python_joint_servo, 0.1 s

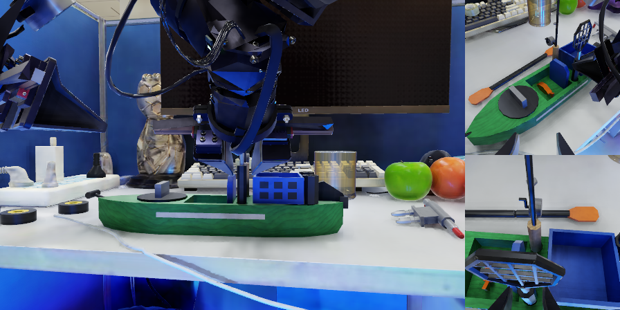R joints 52 105 62 -4 41 36, 368 -27 79, 81 -2 -59, -2 -100 0, 22. L joints -18 71 24 25 28 13, 317 127 128, 64 -68 -34, -73 -69 1, 26. Camera -33 -16 111, 100 0 -4, 0 -100 0
right.servo_j([0.902, 1.838, 1.086, -0.069, 0.721, 0.625])
right.gripper.move(0.022)
left.servo_j([-0.306, 1.231, 0.427, 0.430, 0.484, 0.223])
left.gripper.move(0.026)

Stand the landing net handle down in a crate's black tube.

right.servo_j([0.893, 1.852, 1.091, -0.053, 0.730, 0.613])
right.gripper.move(0.000)
